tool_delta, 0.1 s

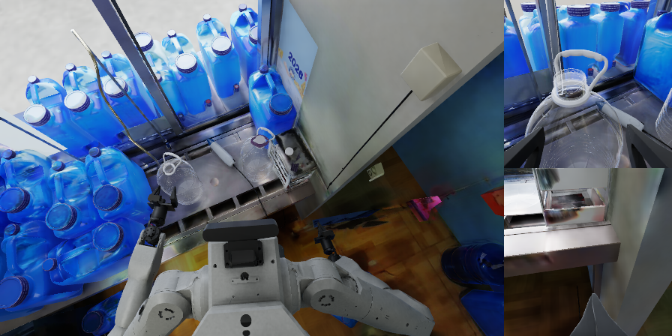R 358 1437 195, -22 28 93, 97 0 23, 0. L -385 1092 305, 9 21 97, 100 0 -9, 67. Camera 1518, -1 94 35, 100 1 0

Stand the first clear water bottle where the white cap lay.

R500500500 L498491494499499500501
